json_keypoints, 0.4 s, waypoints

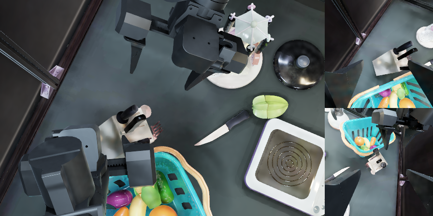R 194 -70 254, 14 69 -71, 93 16 34, 85. L 253 63 197, 27 -52 -81, -89 -46 0, 86. Camera 144 57 796, 5 -15 -99, -92 -38 1
{"right": {"points": [176.4, -152.3, 339.5, 144.9, -78.6, 235.8, 242.5, -61.5, 271.8]}, "left": {"points": [220.6, 125.3, 294.5, 206.2, 38.8, 197.0, 300.1, 88.0, 197.0]}}

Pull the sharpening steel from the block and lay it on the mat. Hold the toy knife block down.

{"right": {"points": [220.6, -124.5, 286.2, 187.4, -66.5, 173.4, 261.6, -14.8, 227.4]}}
